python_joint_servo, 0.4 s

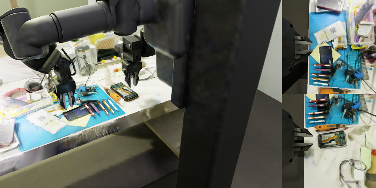R joints -55 -19 94 -111 -139 -4 -87, 245 57 95, 0 1 -100, 0 -100 -1, 22. L joints -94 95 -122 -121 123 49 45, 222 385 107, 0 1 -100, 0 -100 -1, 21. Camera -776 635 807, 71 -44 -55, -52 -85 0
right.servo_j([-0.967, -0.335, 1.646, -1.940, -2.435, -0.075, -1.526])
right.gripper.move(0.022)
left.servo_j([-1.635, 1.656, -2.129, -2.114, 2.151, 0.862, 0.789])
left.gripper.move(0.021)

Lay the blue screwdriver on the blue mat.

right.servo_j([-0.983, -0.338, 1.657, -1.942, -2.447, -0.079, -1.526])
right.gripper.move(0.021)
